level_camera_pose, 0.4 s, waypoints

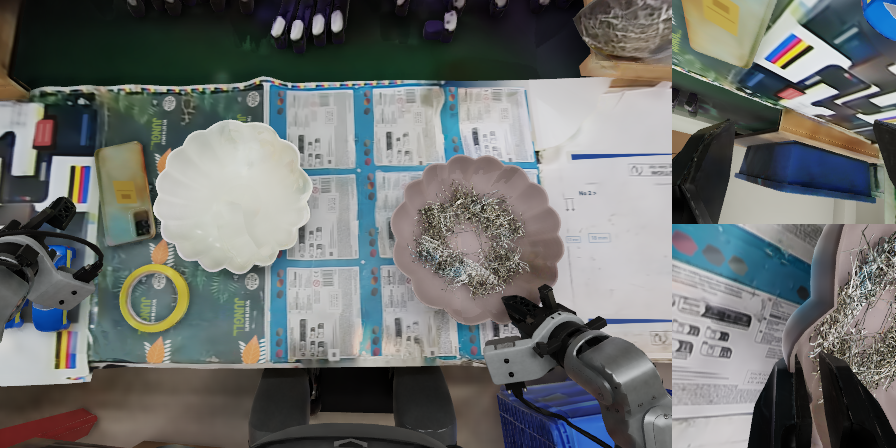R 215 636 19, -28 87 41, -38 -49 79, 11. L -402 582 126, -26 76 60, -81 17 -56, 79. Camera 697, -3 98 20, 100 3 0
R554659255472587541462451579011 L400646281474576560419517444079

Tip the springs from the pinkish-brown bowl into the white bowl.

R549646265469588537458453577000 L400646281474576560419517444080
